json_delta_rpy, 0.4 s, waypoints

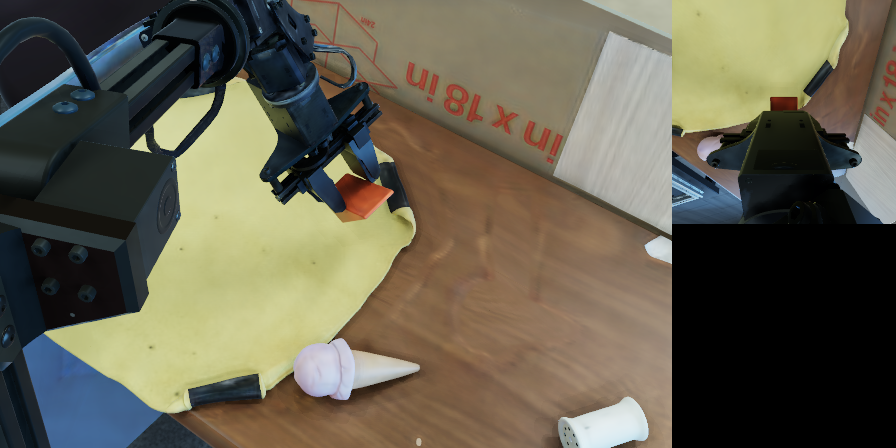R 329 73 71, 14 -36 -92, 96 -17 21, 28. Camera 13 -152 549, 47 35 -81, 59 -81 0

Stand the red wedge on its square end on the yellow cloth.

{"arm": {"position": {"x": -17.5, "y": 55.7, "z": -2.2}, "rotation": {"roll": -20.5, "pitch": 7.9, "yaw": 11.3}, "grip": 0.00}}
